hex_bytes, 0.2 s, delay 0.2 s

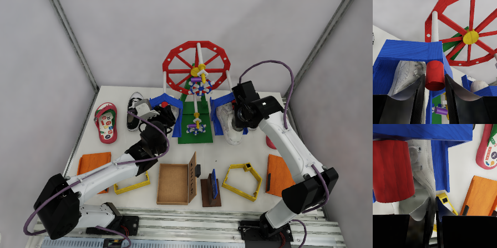R 244 683 477, 14 81 57, 99 -15 -2, 4. L -68 631 504, -6 -1 100, 83 -56 5, 26. Camera 931, 2 82 57, 100 -3 0

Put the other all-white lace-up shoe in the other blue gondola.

7F77FB8008007F67FFB35800800800800800800FFF
